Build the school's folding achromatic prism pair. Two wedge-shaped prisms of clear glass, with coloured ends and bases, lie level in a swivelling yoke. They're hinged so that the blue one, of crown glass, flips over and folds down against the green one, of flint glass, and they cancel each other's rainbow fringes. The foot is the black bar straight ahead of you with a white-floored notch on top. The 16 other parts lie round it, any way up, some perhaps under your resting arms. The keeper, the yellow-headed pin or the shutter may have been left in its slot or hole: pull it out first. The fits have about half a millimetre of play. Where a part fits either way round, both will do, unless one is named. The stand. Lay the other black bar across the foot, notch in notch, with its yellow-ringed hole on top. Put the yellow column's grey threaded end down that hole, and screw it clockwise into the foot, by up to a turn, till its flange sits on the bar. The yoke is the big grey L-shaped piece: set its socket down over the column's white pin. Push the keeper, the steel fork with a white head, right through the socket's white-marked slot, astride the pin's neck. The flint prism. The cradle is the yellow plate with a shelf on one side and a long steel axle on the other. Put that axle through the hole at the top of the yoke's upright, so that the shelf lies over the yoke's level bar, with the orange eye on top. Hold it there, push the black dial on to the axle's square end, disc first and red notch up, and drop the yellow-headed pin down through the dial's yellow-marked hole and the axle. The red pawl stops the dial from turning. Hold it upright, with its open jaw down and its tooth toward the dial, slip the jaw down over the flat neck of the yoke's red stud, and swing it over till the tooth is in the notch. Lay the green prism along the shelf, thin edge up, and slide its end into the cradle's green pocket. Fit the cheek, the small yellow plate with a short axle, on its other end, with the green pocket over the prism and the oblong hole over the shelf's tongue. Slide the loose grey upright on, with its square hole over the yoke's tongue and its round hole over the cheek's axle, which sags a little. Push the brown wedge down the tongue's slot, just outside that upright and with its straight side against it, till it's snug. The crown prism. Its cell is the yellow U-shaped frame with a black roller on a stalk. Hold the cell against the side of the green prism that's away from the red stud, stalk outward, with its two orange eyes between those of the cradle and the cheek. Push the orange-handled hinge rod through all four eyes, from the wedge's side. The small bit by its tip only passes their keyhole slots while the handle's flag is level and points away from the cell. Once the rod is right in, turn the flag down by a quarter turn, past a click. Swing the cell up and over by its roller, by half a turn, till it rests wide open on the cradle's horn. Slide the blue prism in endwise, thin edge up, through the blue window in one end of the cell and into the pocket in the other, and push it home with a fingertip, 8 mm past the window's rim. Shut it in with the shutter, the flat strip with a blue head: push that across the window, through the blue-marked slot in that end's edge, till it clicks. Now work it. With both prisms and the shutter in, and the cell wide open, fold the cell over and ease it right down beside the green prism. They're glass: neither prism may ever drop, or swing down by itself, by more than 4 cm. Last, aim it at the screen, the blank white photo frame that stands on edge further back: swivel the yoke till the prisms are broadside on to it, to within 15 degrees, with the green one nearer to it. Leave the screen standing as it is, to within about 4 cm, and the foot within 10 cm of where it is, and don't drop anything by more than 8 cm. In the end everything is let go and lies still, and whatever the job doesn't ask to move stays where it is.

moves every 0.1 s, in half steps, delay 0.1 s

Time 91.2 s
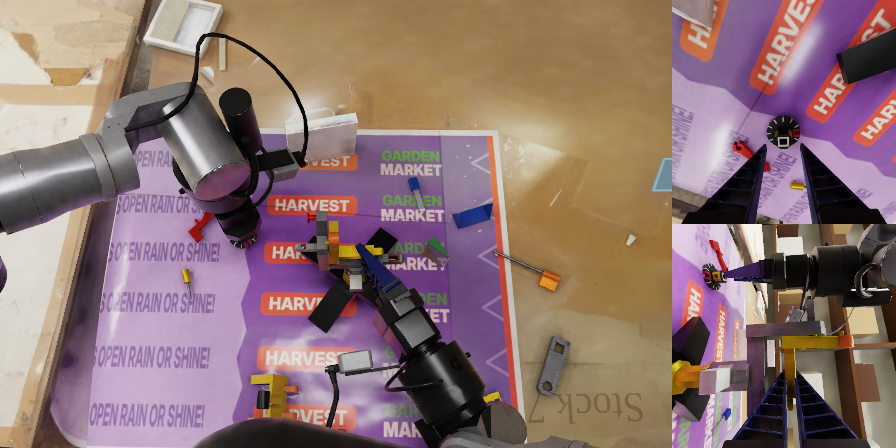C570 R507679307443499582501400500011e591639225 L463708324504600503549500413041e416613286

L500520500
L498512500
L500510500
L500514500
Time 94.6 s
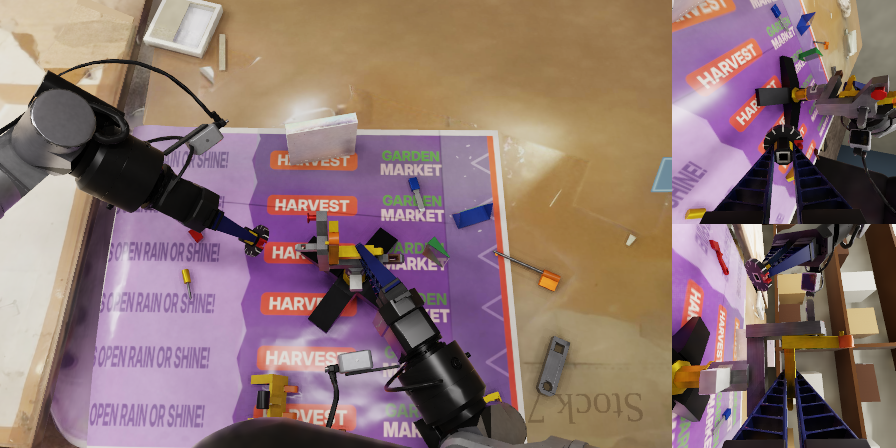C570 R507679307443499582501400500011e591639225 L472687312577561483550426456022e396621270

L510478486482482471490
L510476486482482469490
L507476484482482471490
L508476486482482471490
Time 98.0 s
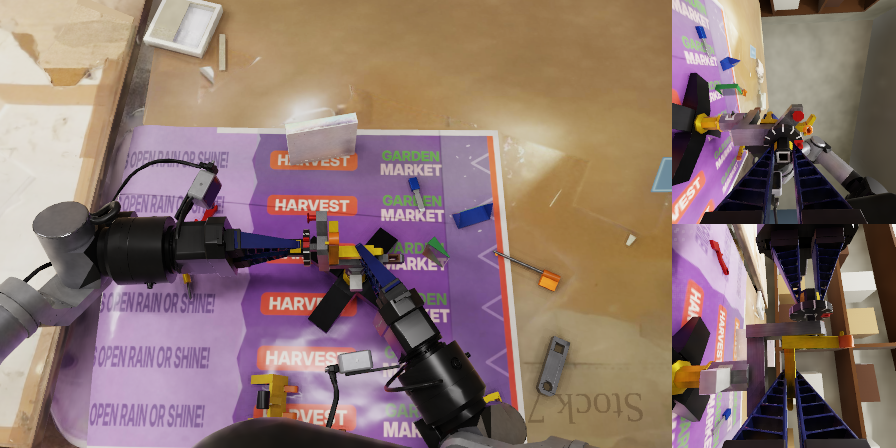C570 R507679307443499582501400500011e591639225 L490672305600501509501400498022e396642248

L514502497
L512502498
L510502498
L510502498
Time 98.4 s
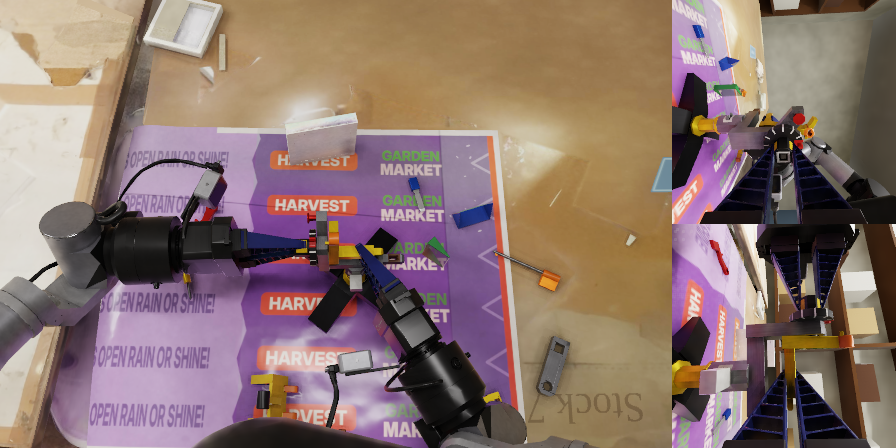C570 R507679307443499582501400500011e591639225 L492672305600501509501400498022e397642249

L506502497
L506502497
L504502497
L504502497
L504502497
L504502497
L504502497
L504502497
L504502497500500502514
L504502497500500502510
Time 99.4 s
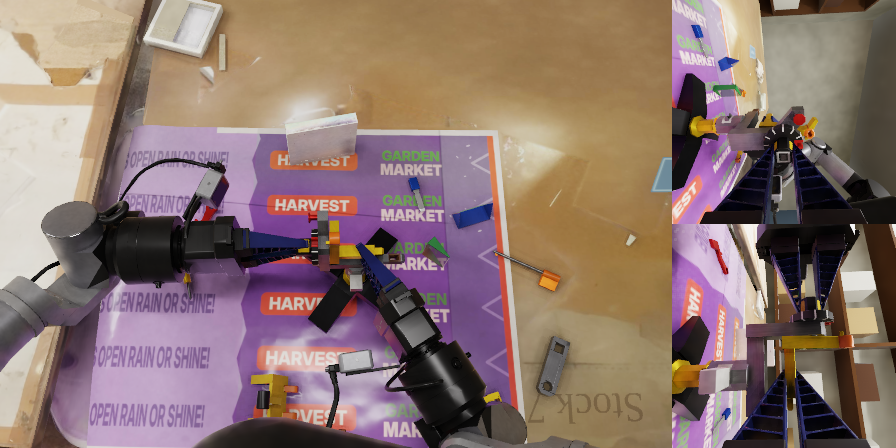C570 R508679307443499582501400500011e591638225 L493672305600501509501400498023e397642249

L503502495500502500507
L502498498
hold
hold
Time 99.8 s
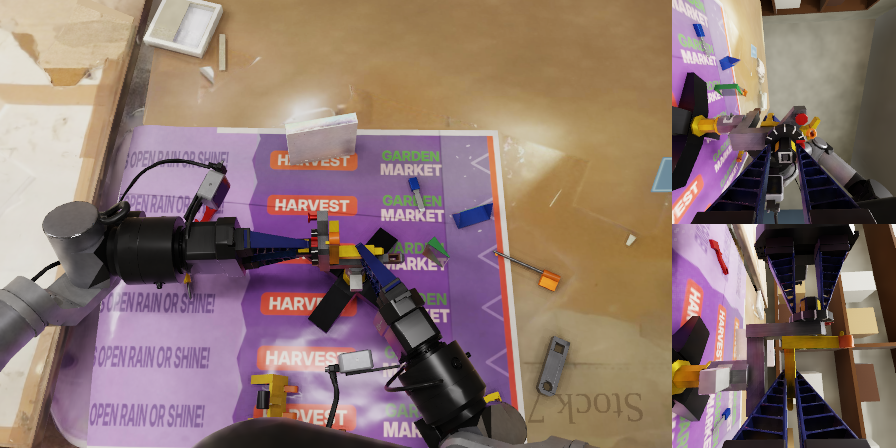C570 R508679307443499582501400500011e591639225 L493673304600502508502400498031e397642249

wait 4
L471500497
L440500497500500502500
L444508505499496506500
L458518506494498520500
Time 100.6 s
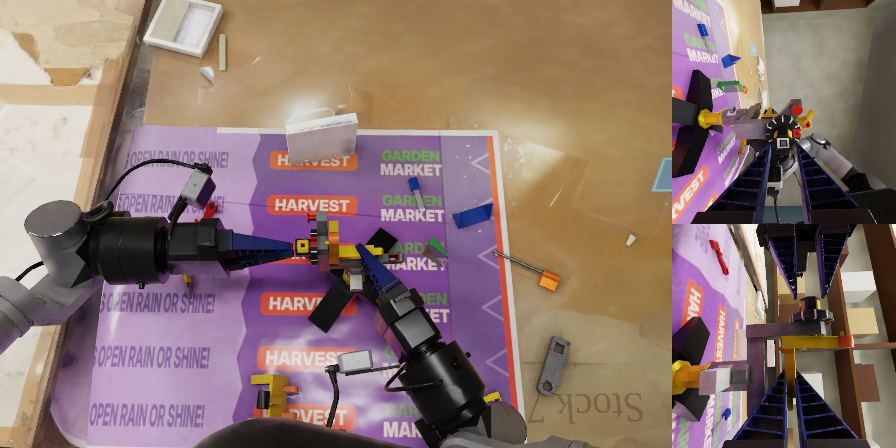C570 R507679307443499582501400500011e591639225 L487672304600502507502400498031e394639248

L458526504490498532500
L456530506491498538500
L462530501489500537500
L462528503491500536500
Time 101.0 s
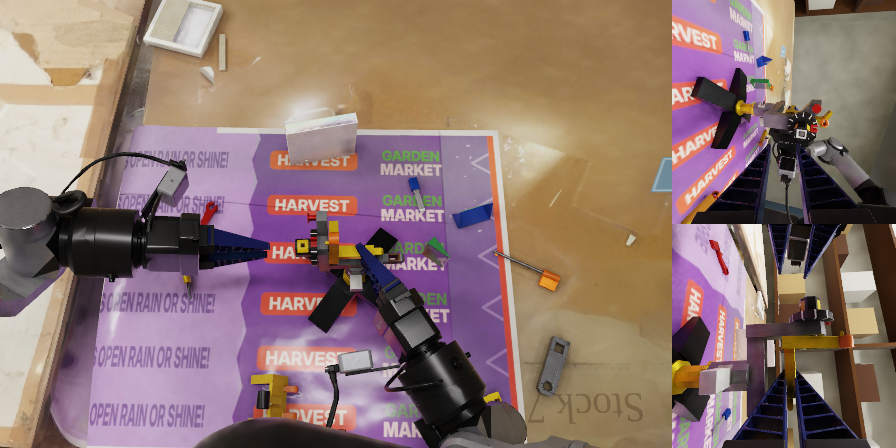C570 R507679307443499582501400500011e591639225 L478678305596525508525403506031e386630249

L462528505491500538500
L462528503491500538500
L462526505491500536500e490454522
L462528503491500536500e496460523
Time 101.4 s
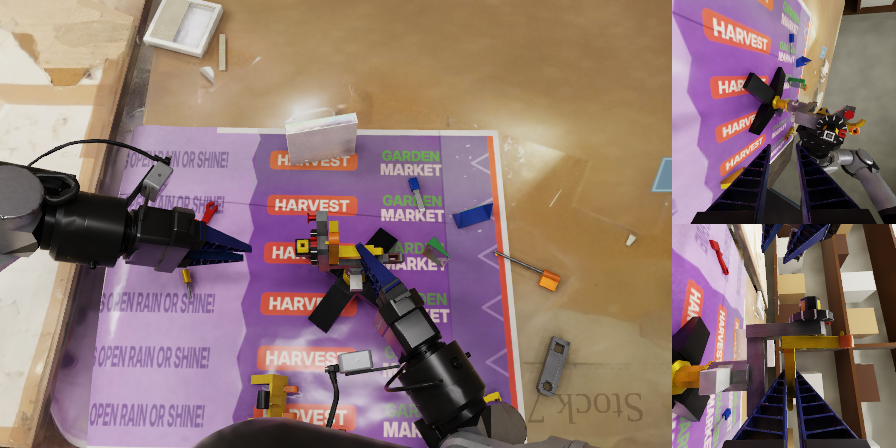C570 R507679307443499582501400500011e591639225 L470684305586552504551415513031e382618254

L462526505491502536500
L461526507491502536500
L461526507491500536500
L460526506491500536500
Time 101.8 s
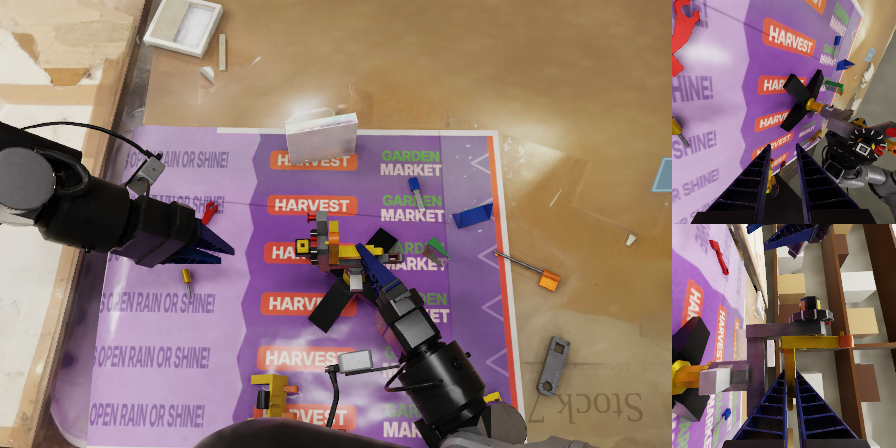C570 R507679307443499582501400500011e591639225 L462690306568573499572433520031e382610260

L462524505491500536500
L460524506491500538500
L461526507491500536500
L463526507491500536500
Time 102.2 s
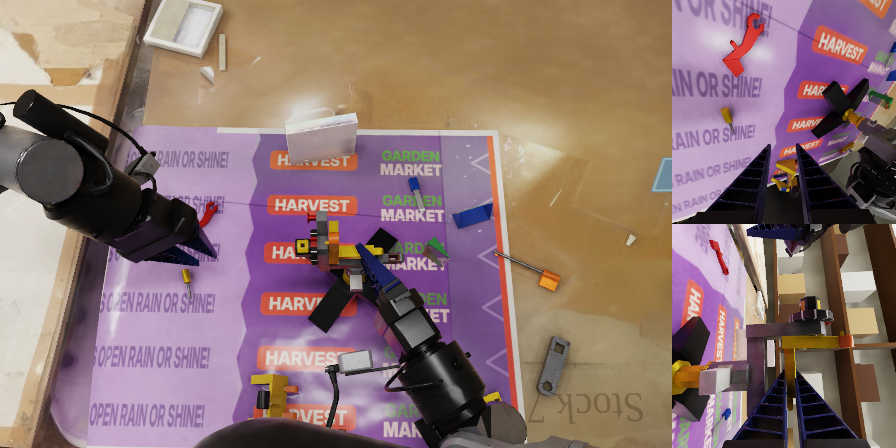C570 R507679307443499582501400500011e591639225 L453696307545589493587457524031e386606267

L461526507491500536500
L463524507491500536500
L465524507490500534500
L479514506494500520500
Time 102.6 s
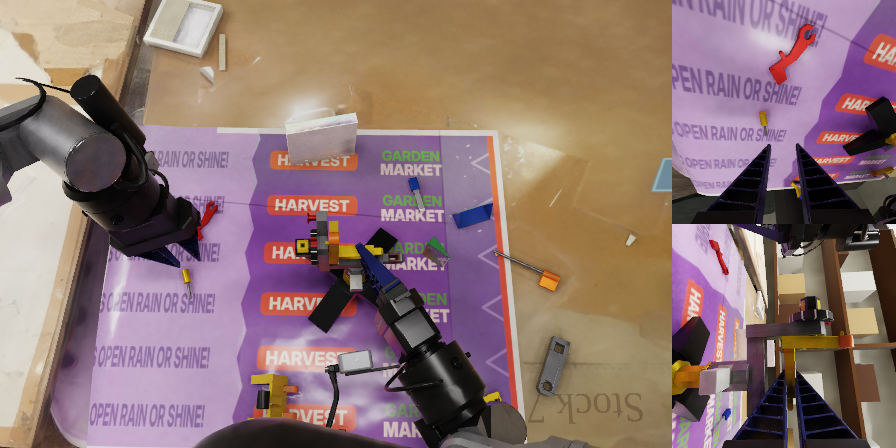C570 R507679307443499582501400500011e591639225 L445701307520597485595485526031e393607274

L486516503498498511500
L488520500498498511500
L491520498498500509500
L492516501499500506500
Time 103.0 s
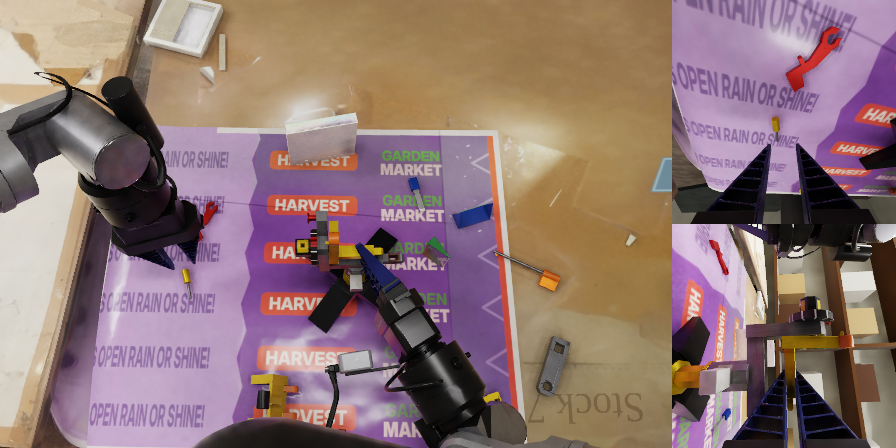C570 R507679307443499582501400500011e591639225 L443705307510598482596494526031e398609277

L492516500499500506500
L494514499499498504500
L492514500499498504500
L492514500499500506500
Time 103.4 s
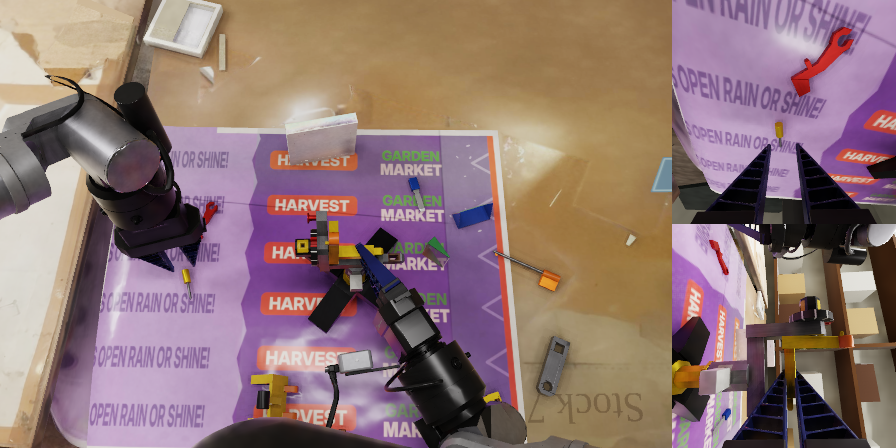C570 R507679307443499582501400500011e591639225 L442708307507598481596498526031e399611278

L496508499
hold
L496500503
L496500503
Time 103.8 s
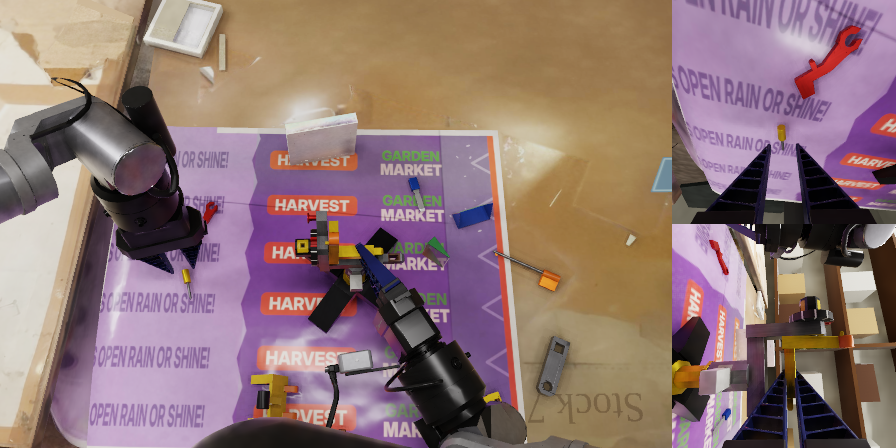C570 R507679307443499582501400500011e591639225 L441709307505598481597500526031e401612278

L496502501
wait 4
L498512498498498500500
L499520496
L503522493
L501518494
L501516496
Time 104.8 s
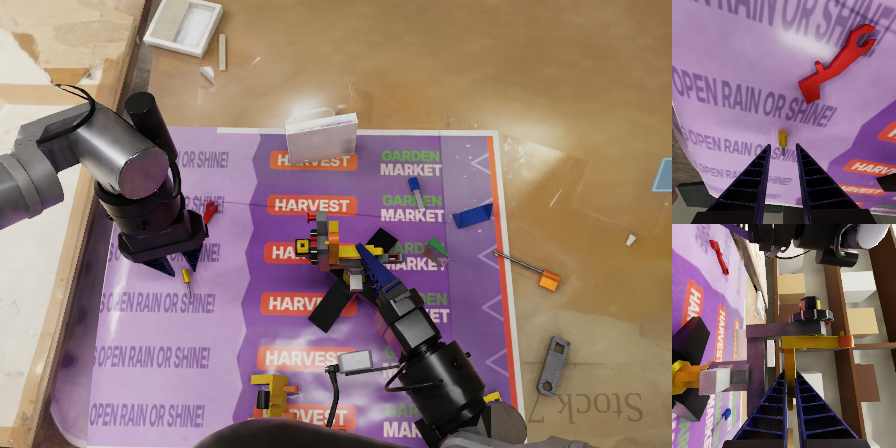C570 R507679307443499582501400500011e591639225 L441712306505598480596501527031e401614278

L499516496
L501516496
L500510498
L500506498
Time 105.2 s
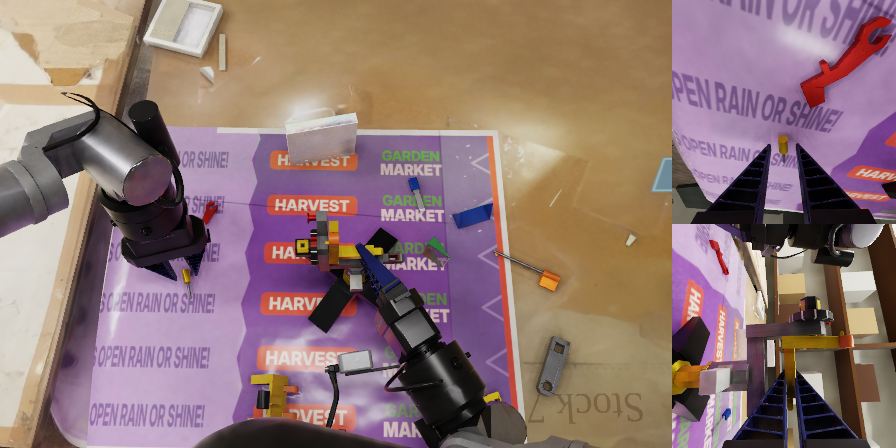C570 R507679307443499582501400500011e591639225 L441715306505598480596501527031e402615278

L500508498
L502506498498502500469
L502502500498502500469
L498500498500500500483
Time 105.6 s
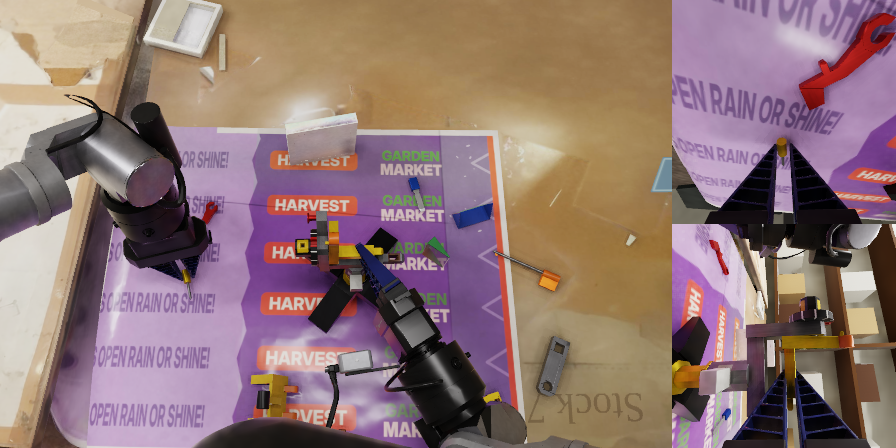C570 R507679307443499582501400500011e591639225 L442716306505598480596501526014e402616278

L498502498500500500490
L498502500500500500490
L500500500500500500490
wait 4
L497460505502500502490
L492420512505500503490
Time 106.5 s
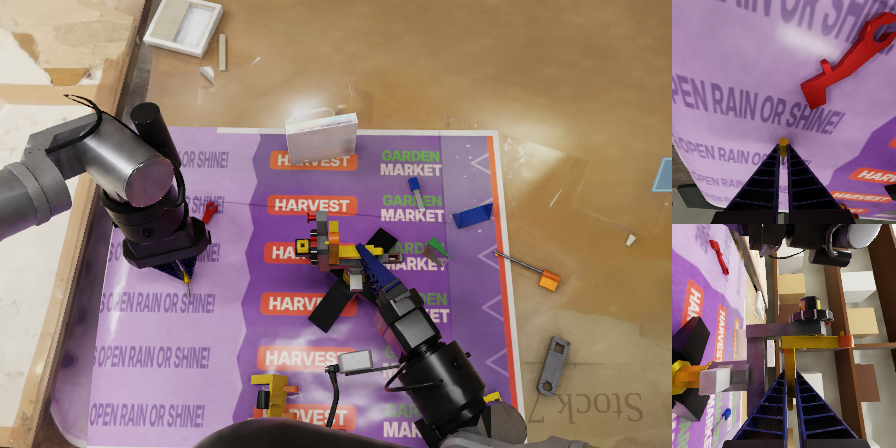C570 R507679307443499582501400500011e591639225 L441715305504598480596501526010e402614278

L480406543518500507490
L467414563527500513490
L460416569530500519490
L462416570532500518490
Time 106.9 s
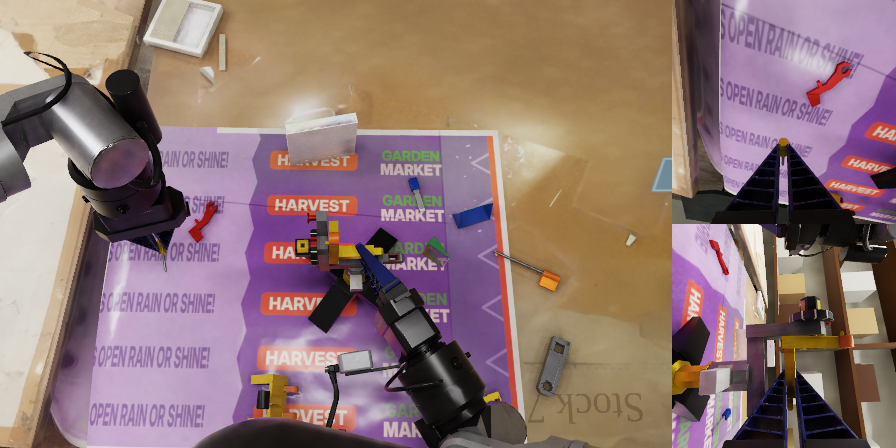C570 R507679307443499582501400500011e591639225 L434698314496600494596506528010e396604277

L461416571532500516490
L458416569530500517490
L458416569530500517490
L459416571532500516490
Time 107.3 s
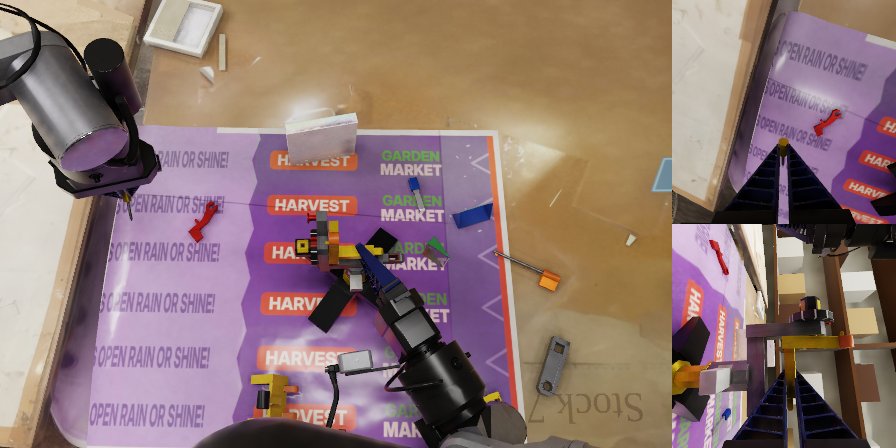C570 R507679307443499582501400500011e591639225 L425681329482597516594512531010e393595276

L457414571532498518490e493482493
L458416569530498519490e495486495
L466424568531500514490
L468424569533502514490
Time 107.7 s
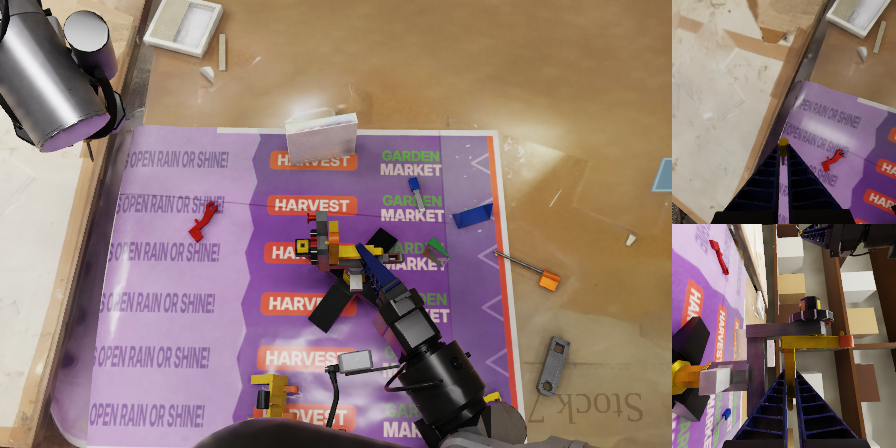C570 R507679307443499582501400500011e591639225 L415664344469587538592518535010e392590275

L494448562536508507490
L516472554535514501490
L528496541531516500490
L530500541533516500490
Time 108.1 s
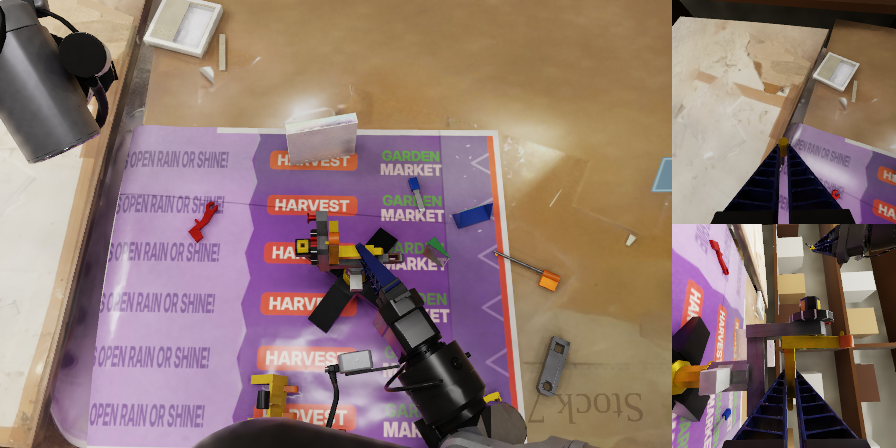C570 R507679307443499582501400500011e591639225 L415654358468572561593513533010e390589273

L534504538532518498490
L536506538530520498490
L534506538530518498490
L534506538530518498490
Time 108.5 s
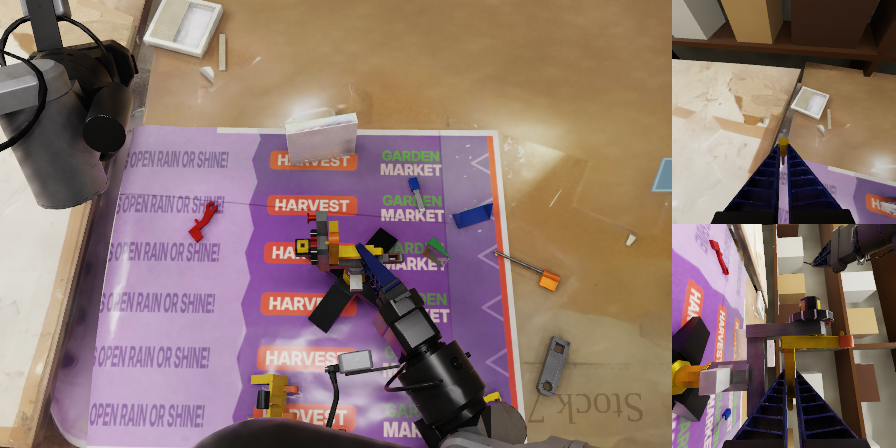C570 R507679307443499582501400500011e591639225 L422652367479554582597504523010e389593271

L534506538530518498490e499550496
L530506539532516498490e501556496
L528506539532516496490
L528506539530516498490
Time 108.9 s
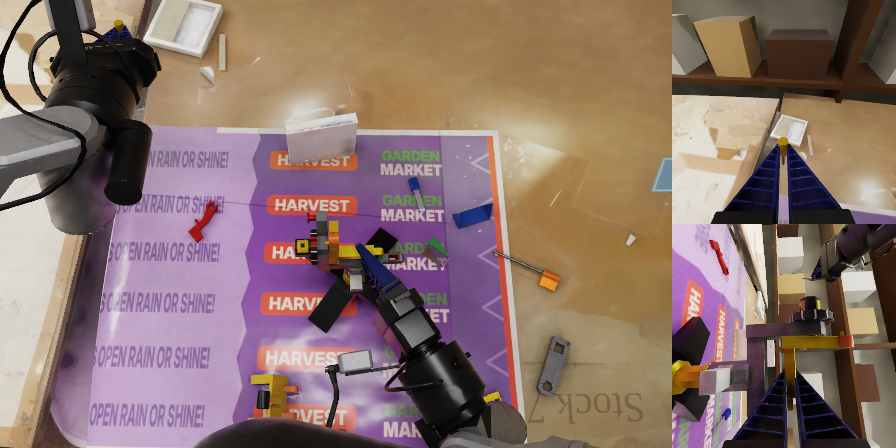C570 R507679307443499582501400500011e591639225 L430652377492531595600499509010e389603271

L528508538531516500490
L529506537530518498490
L539506513524524497490
L547504491518528499490
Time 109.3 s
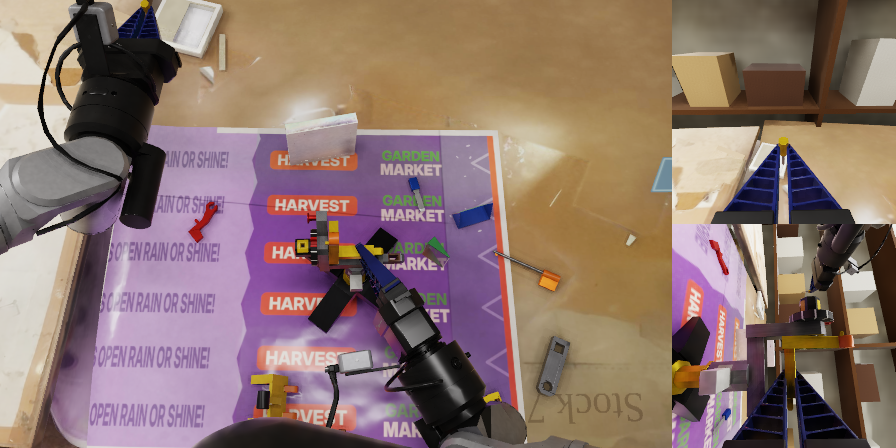C570 R507679307443499582501400500011e591639225 L438651384507508599600497493010e392613271

L551506470512528500490
L551504460506528501490e485514476
L542502465502522500490
L538500466504522499490
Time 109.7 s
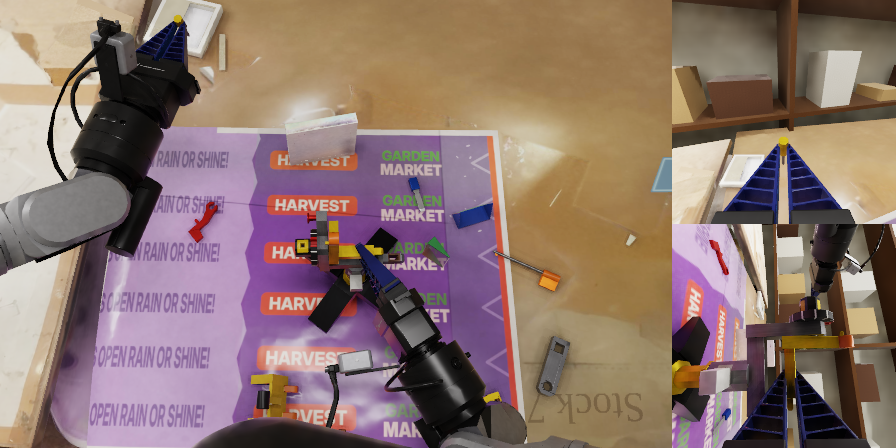C570 R507679307443499582501400500011e591639225 L449652378528500596596498472010e390617267

L549498458506528499490
L540504464502522500490
L540502464502522502490
L551500458504528501490
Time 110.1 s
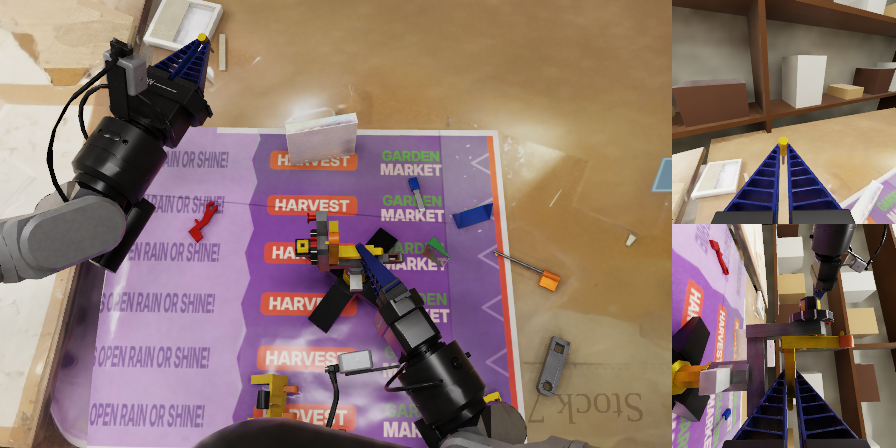C570 R507679307443499582501400500011e591639225 L459652370545496589589498455010e389617265

L542504464504524501490
L540504464504522501490
L547502458504526501490
L541500468504522501490
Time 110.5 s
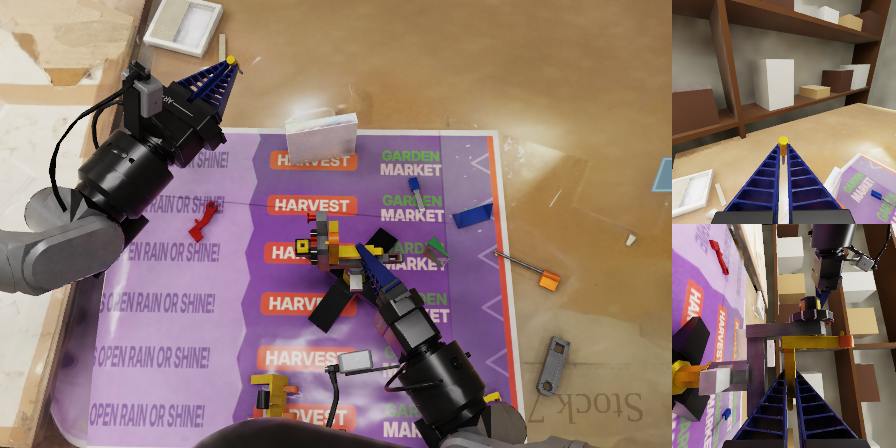C570 R507679307443499582501400500011e591639225 L469652360562494578579500438010e388617265

L541500468504522501490
L549498460506528499490
L543498467506524499490
L540498464504522501490
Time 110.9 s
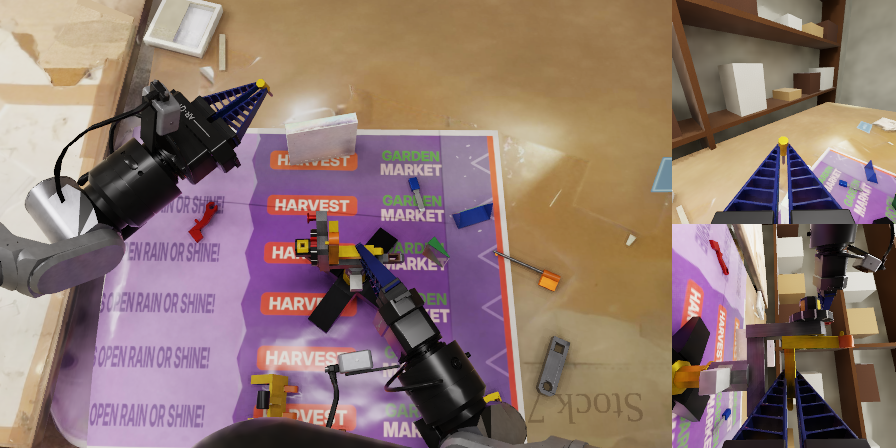C570 R507679307443499582501400500011e591639225 L479652352575491565566502425010e390616267

L546498453505526503490
L537498460503524504490
L524498455499522506490
L515498442498524511490
